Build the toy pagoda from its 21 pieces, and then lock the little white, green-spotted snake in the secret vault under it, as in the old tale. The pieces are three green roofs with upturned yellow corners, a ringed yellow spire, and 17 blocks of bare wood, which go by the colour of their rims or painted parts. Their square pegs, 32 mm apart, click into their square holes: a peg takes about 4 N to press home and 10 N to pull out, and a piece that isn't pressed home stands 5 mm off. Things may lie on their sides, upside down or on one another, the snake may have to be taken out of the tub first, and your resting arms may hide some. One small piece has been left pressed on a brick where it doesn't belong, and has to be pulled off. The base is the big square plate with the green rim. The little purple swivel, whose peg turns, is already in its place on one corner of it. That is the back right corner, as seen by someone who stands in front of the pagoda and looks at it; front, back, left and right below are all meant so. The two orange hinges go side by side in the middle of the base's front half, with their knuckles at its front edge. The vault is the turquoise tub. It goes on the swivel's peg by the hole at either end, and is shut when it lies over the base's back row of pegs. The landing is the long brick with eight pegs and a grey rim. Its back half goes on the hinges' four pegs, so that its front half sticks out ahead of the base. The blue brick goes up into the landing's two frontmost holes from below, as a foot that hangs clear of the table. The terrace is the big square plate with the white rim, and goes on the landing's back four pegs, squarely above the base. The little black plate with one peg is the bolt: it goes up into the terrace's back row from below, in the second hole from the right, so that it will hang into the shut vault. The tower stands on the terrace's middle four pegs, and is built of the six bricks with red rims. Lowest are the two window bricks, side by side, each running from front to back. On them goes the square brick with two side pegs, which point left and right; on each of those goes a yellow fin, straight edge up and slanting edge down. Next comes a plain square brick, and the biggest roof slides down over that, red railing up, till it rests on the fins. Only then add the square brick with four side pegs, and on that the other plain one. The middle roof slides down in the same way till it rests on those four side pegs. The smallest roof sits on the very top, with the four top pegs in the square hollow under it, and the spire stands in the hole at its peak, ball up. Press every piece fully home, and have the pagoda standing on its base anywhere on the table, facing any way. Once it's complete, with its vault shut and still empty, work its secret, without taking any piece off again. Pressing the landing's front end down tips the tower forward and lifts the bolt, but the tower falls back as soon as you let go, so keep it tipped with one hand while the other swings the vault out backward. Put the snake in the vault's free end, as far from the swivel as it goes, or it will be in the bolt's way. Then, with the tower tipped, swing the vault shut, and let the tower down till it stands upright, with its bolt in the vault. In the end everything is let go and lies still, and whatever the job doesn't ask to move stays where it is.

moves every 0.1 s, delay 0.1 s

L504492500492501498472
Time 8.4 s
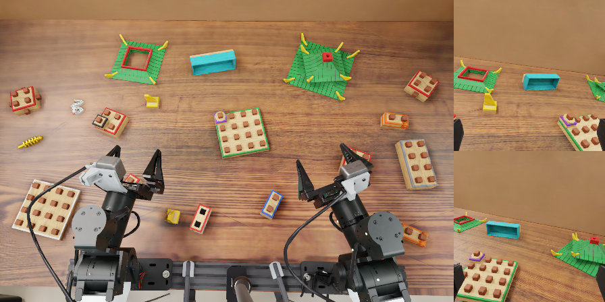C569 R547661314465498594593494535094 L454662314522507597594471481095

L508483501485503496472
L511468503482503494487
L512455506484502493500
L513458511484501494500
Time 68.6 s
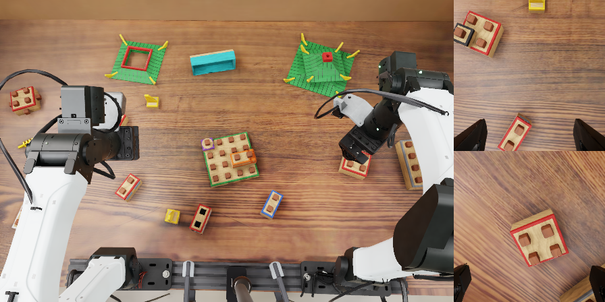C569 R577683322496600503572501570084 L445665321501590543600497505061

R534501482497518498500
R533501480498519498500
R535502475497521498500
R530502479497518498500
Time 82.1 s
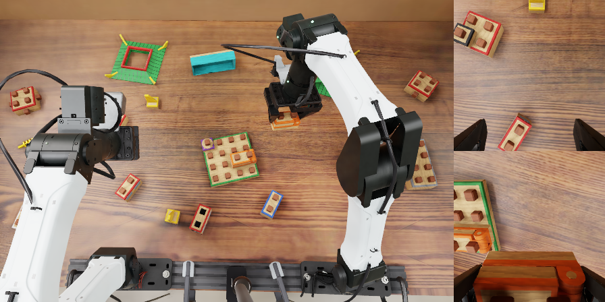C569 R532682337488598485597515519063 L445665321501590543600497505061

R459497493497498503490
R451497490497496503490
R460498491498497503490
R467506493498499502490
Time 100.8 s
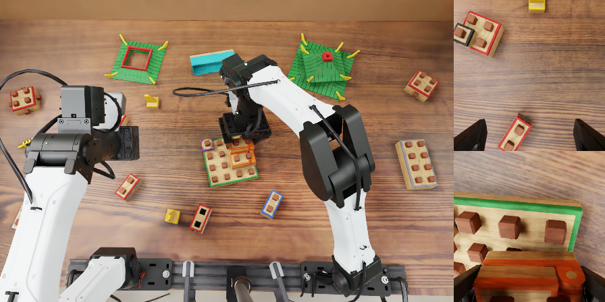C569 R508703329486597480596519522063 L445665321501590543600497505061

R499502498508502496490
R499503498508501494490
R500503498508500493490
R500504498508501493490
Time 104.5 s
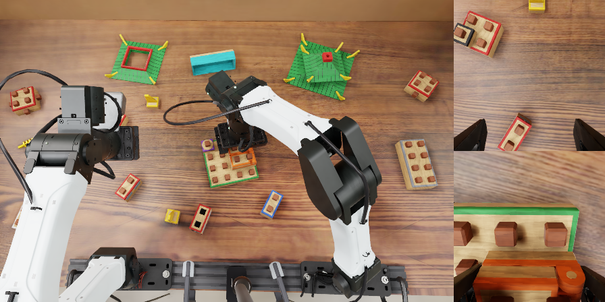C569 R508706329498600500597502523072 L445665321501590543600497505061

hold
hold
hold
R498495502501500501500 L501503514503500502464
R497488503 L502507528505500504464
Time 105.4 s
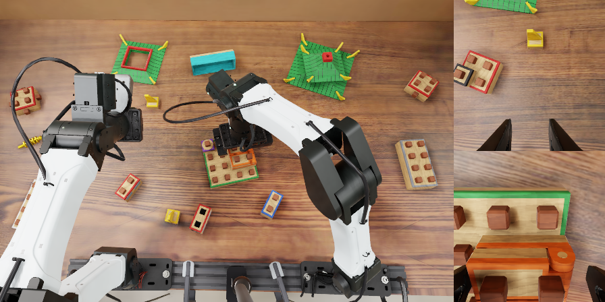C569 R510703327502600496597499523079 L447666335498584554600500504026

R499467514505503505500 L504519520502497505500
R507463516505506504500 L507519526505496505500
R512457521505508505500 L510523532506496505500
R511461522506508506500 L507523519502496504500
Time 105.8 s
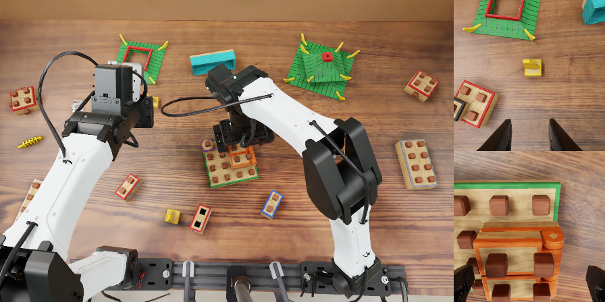C569 R511698327503600494598498521079 L450669346495578562600503505026

R518467524507511506500 L508522518503496504500
R524473524506513505500 L512521523506496504500
R532475525505516504500 L516525527507496504500
R525477522505513504500 L510526516503496504500
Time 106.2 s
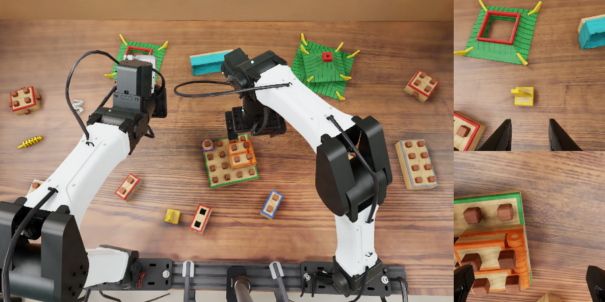C569 R519693331502600495599499510079 L455674356492572569600505506026

R525476521506513504515 L511526513504495503500
R527475520506514504515 L516525517508495503500
R534474521506516504507 L522530520509495502500
R527476519506513504500 L514530510504495503500
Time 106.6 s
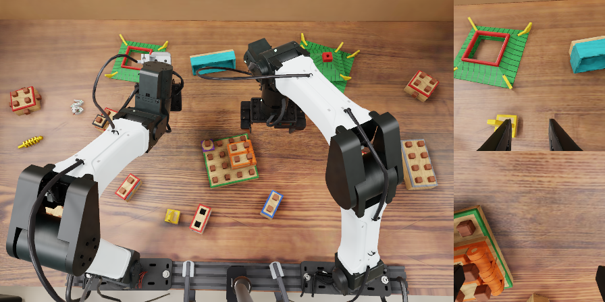C569 R529692335502600493600498496093 L462678365491562578600504509026

R527477516506513504500 L514530506505494502500
R530477515506514504500 L519527508510493501500
R537476516506517504500 L526534508511494500500
R528478512505513504500 L515532499504494501500
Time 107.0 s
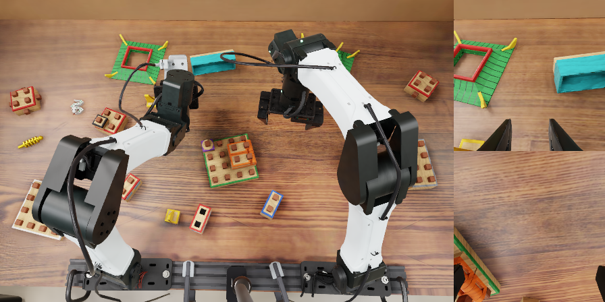C569 R539690338500600494598498481094 L471684371489551585599502512026

R528479509505513503500 L512532494504493500500
R532480509504514503500 L516526496510493498500
R537479509505516503500 L521532494511494497500
R543479508505518503500 L511537498504495500500
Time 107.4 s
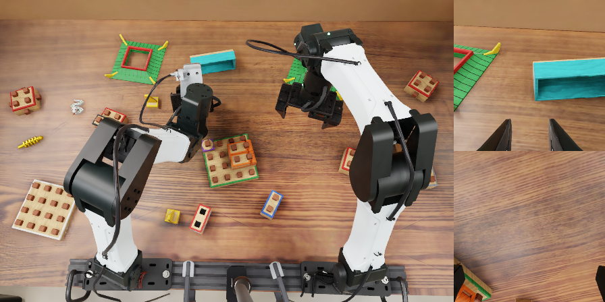C569 R549689339499600493595499467094 L479690373488539591599496515026

R543478506505519502500 L498531507500495501500
R540479503504518502500 L494519515500495501500
R540480501505518502500 L496505516502496499500
R541480500505518502500 L496498511503497499500
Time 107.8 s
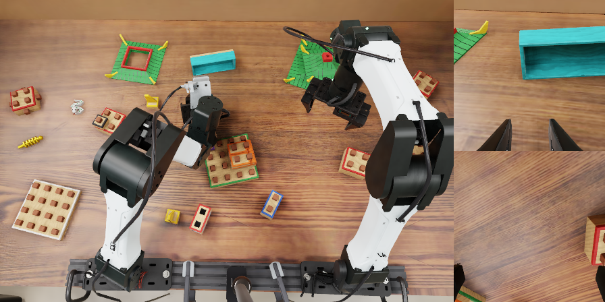C569 R563687339497600492586498450094 L481701374486539591599497516026

R539480498505517502500 L497498506502497499500
R540481495504518502500 L497500504
R540483493503518502500 L497500504
R538483492504517501500 L497501504
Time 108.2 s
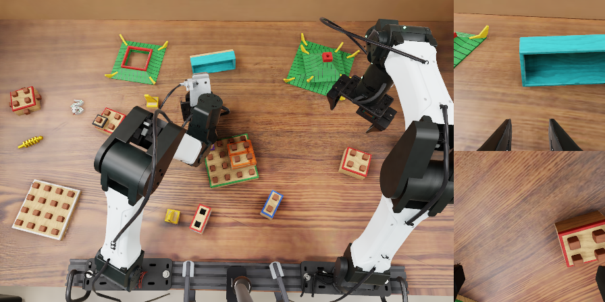C569 R575685337495600493575499434094 L481700375486538592599496517026

R538483491504518501500 L497501504
R539482488504518501500 L497501504
R536483487503517501500 L497501504
R536484485503518501500 L497501504
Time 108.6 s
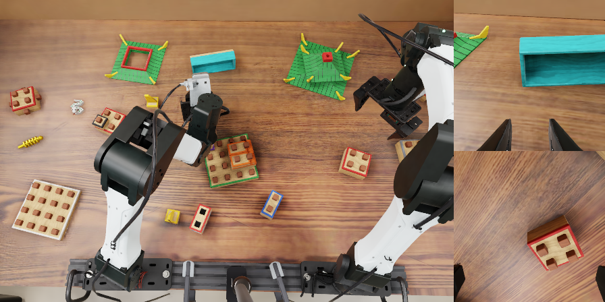C569 R588683333493600493562499421094 L481700375486538592598495517026

R536484483504519501500 L497501503
R533483484504517500500 L497501501
R534483481504518500500 L498501500
R533484479503518500500
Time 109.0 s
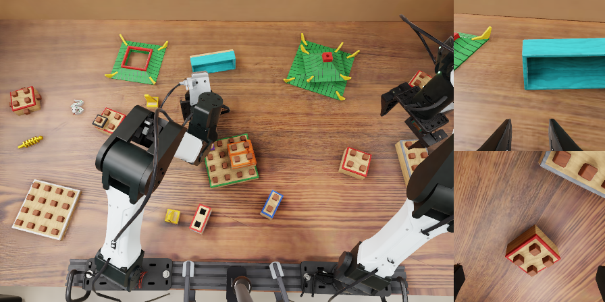C569 R599681327491599494546499411094 L481700376484537592598495519026

R531485480503517500500
R530485478503518500500
R530485476503519500500
R527485477503517500500
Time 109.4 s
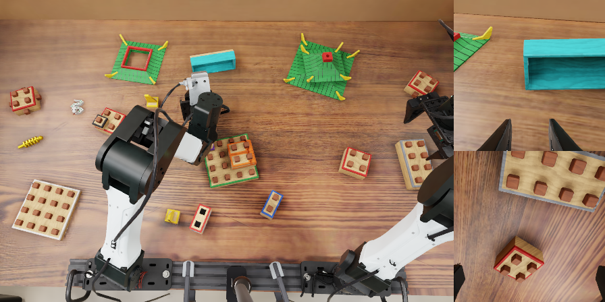C569 R608680320489599495528498404094 L480700376484537591598495519026

R524493480503516500500
R520500484503513499500
R517504486503512499500
R514500491504509499500
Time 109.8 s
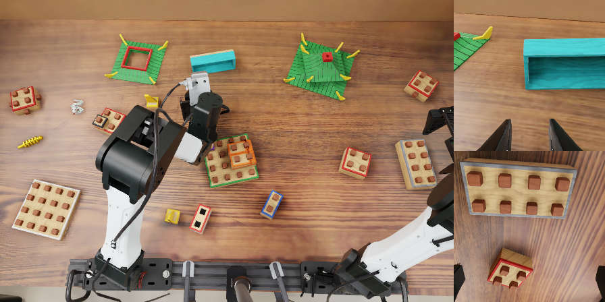C569 R615681313487599495513497401094 L480700376484537591598495519026

R509500496504505499500
R506501501505503498500
R504503502504502498500
R503502501503502499500
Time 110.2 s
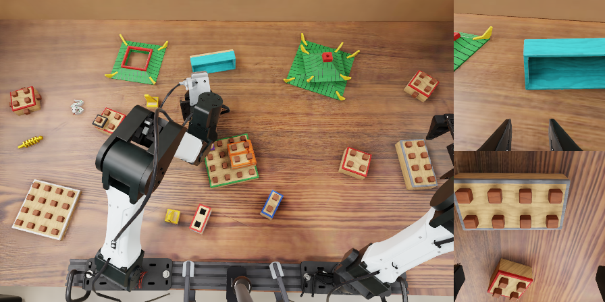C569 R617684312486599496508498400094 L480700376484537591598495519026

R503501501503502499500
R504502502503502499500
R504503502503501499500
R503503502503501499500
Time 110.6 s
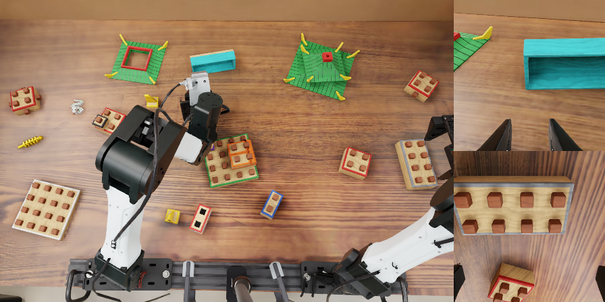C569 R617686312487599497508498400094 L480700376484537591598495519026

R503501501
R502499500
R503498501
R503498501
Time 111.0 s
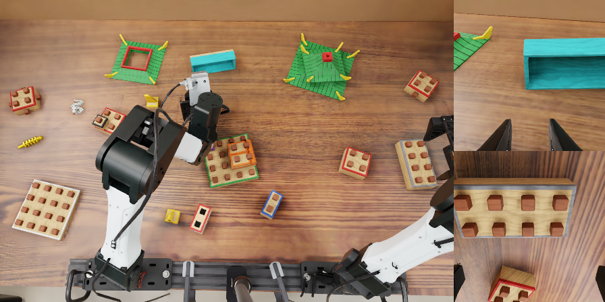C569 R617687312487599498508499400094 L480700376484537591598495519026

R503497501
R503497501
R503497501
R503497501
R503497501
R503497500
R503497499
R502497499
R501497500
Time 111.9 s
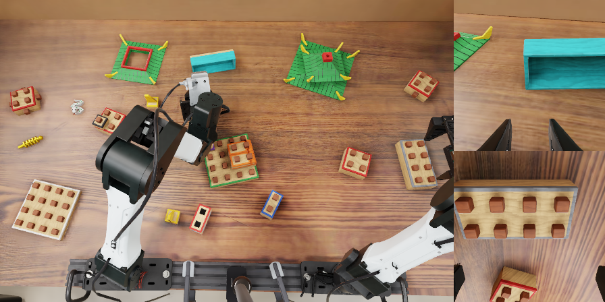C569 R618687312487599499507500400094 L480700376484537591598495519026

R501497500
R501497499
R501497499
R501497499
R501497500
R501497500
R501497500
R501497500
R501497500
R501497500
R501497500
R500497500
R500497500
R500498500
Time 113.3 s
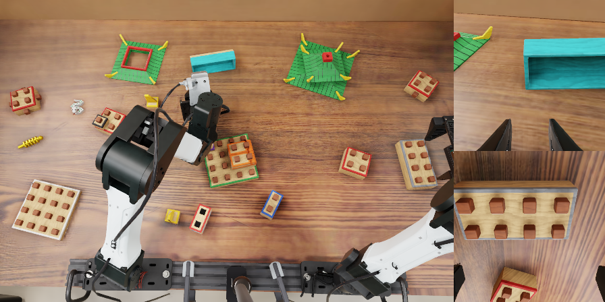C569 R618687312487599499507500400094 L480700376484537591598495519026

hold
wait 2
L497500510501500500500
L493500520503500500500
L492500529504500499500
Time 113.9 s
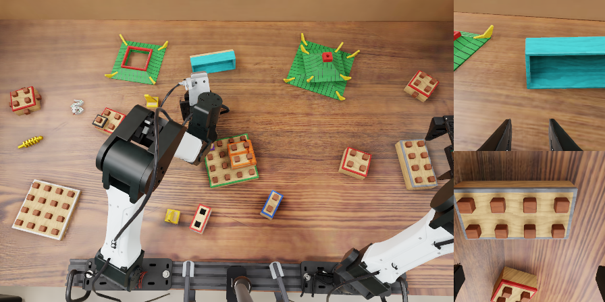C569 R618687313488599500507500400094 L479701377483537591598495520026

L495498530505501499500
L500496527504502499500
L503497523503503500500
L504497520502503500500
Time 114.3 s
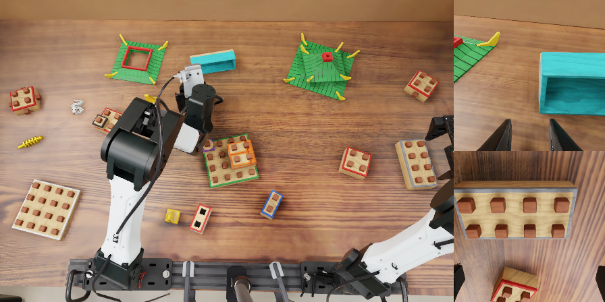C569 R618687313488599500507500400094 L476702385481534592597493523026

L504498517501503501500
L503498514501503501500
L504498512501503501500
L504498511
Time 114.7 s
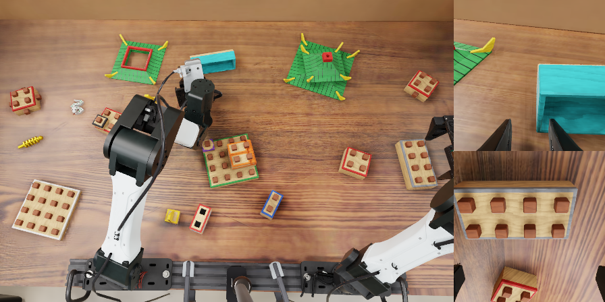C569 R618687313488599500507501400094 L475703389481533592597493522026

L504498512
L503498513
L503498511
L504497508
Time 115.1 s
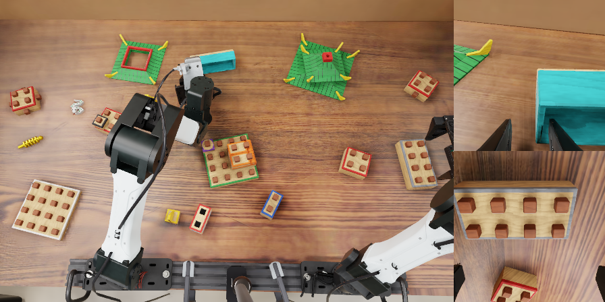C569 R618687313488599500507501400094 L475704392481533592597493522026

L505497506
L505497505
L505497505
L505496505
L505496505
L505496505
L505496505
L505496505
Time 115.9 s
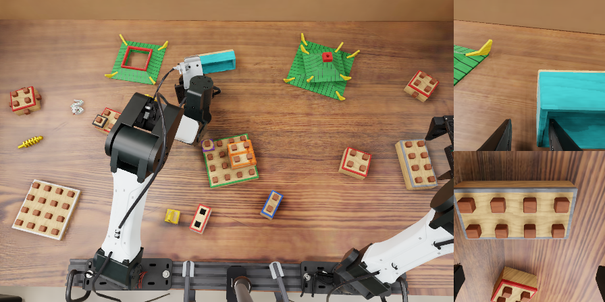C569 R618687313488599500507501400094 L475704392482533592597493522026

L504497504
L503499502
hold
hold
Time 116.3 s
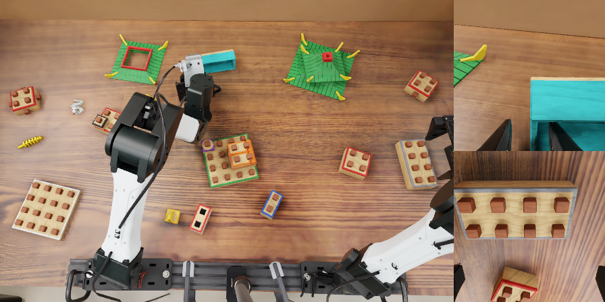C569 R618687313488599500507501400094 L476703393483533593598493520026

hold
hold
L500500500500500499474
L500500500500500499474
L500499500500500499494
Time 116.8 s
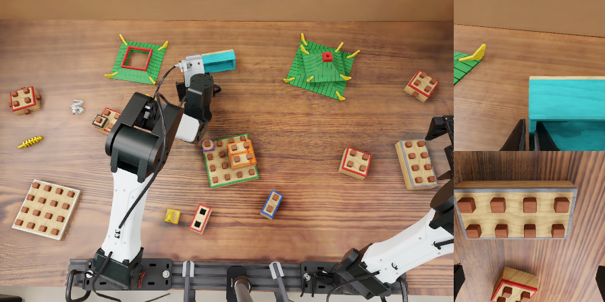C569 R618687313488599500507501400094 L476703393483533593598493520005

hold
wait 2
L500484500
L500470500
L503454502497502503497
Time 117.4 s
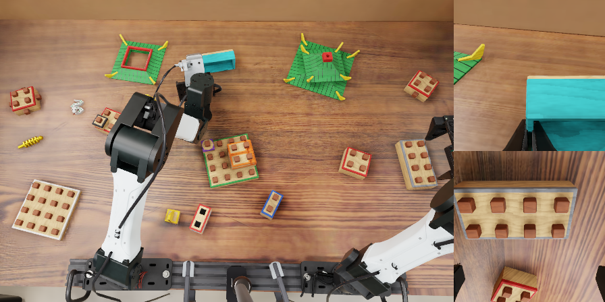C569 R618687313488599500507501400094 L476703393483535592598494520004

L507439506495504506497
L511431509494508509497
L514427511494510510497
L515426507494512510497
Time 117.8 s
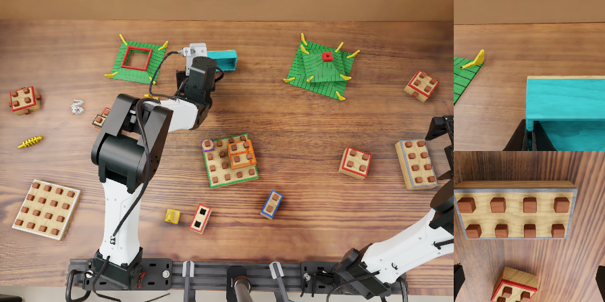C569 R618687313488599500507501400094 L477696393483549585599507515004

L514427502494513510497
L514435497493514510497
L514442495493514510497
L513456494493515510497
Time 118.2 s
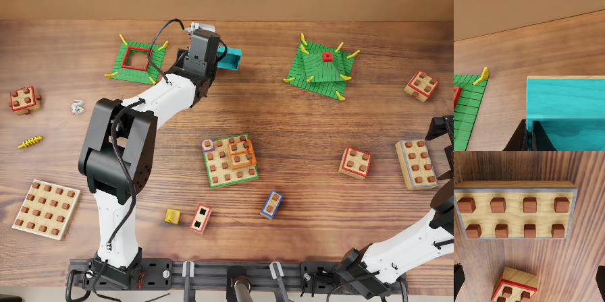C569 R618687313488599500507501400094 L480685391486563576597523499004

L513467494492515510497
L513475492491516510497
L514477491491516509497
L514482489489517508497
